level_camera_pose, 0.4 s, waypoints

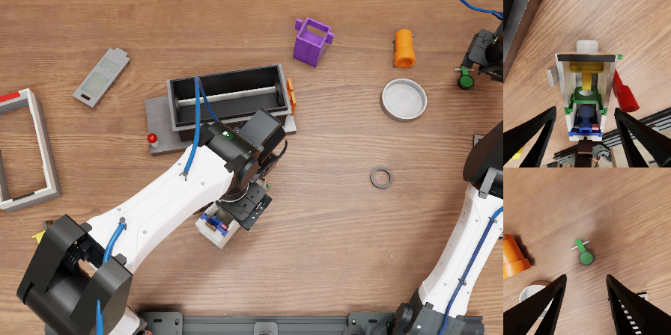R 476 815 479, 8 98 18, 90 0 -44, 55. L -28 802 198, -1 100 -2, 79 0 -61, 80. Camera 895, 1 95 31, 100 -1 0
R619704370508598518590500456055 L493700299499600498579500439080

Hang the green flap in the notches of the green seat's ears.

L493700299499600499579500439080
